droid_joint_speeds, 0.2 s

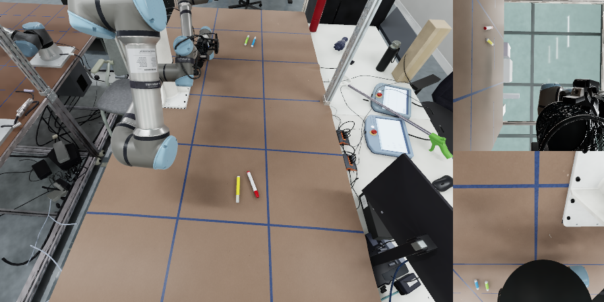R joints 12 -78 127 -48 100 -180, 200 -39 276, 1 73 -69, -100 1 0, 88. L joints -10 -113 -81 -214 -96 -97, 202 34 227, -1 -100 3, 0 3 100, 7. Camera 420 -1129 1010, -3 57 -82, 100 6 1

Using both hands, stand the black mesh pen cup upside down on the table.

[0.00, 0.00, 0.00, 0.00, 0.00, 0.00, 0.00, 0.00, 0.00, 0.00, 0.00, 0.00, 0.00, 1.00]
